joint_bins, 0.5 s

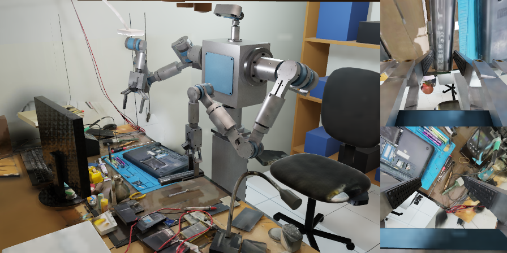R joints 143 -46 -94 -118 71 140 2, 343 -416 205, 25 3 -97, 57 -81 13, 92. L joints -112 -98 156 -112 -21 128 -70, 311 118 61, 0 0 -100, -15 -99 0, 46. Camera 1094 1239 773, -53 -78 -34, -83 56 0

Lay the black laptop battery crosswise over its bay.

128 128 128 128 128 128 128 252 108 113 132 159 113 116 227 0
